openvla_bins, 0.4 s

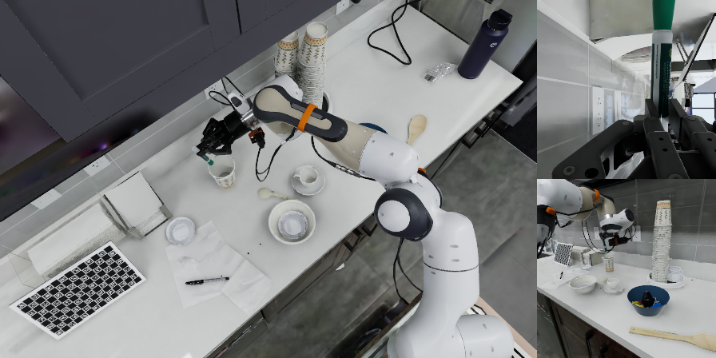R -204 -87 1157, -82 53 23, 41 81 -42, 16. Camera 1241, -5 -44 -90

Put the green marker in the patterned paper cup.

134 136 149 128 128 128 0
